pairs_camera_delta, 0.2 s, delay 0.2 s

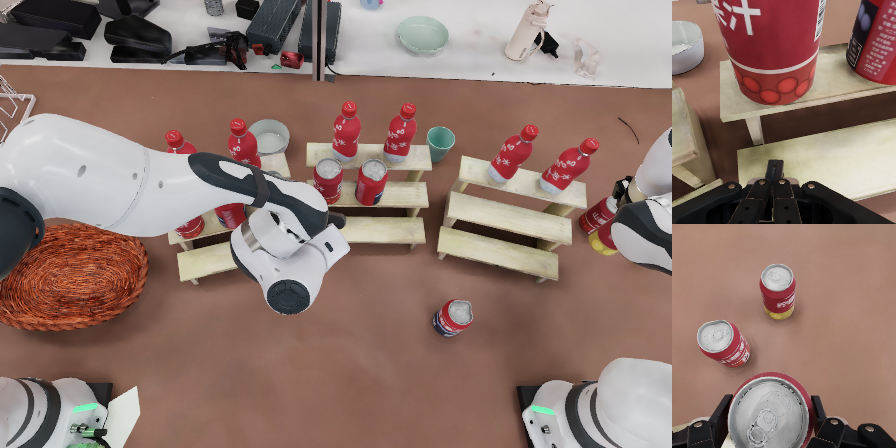R 625 6 840, 39 35 85, 17 88 -44, 66. L -39 8 956, 11 -31 94, 98 21 -4, 0. Camera 938, 5 -44 -90

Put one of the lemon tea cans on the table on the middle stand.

R: position x=-113 y=-39 z=-33 rotation rx=+0.4 ry=-16.7 rz=-30.4 grip=-40 | L: position x=+0 y=+2 z=+4
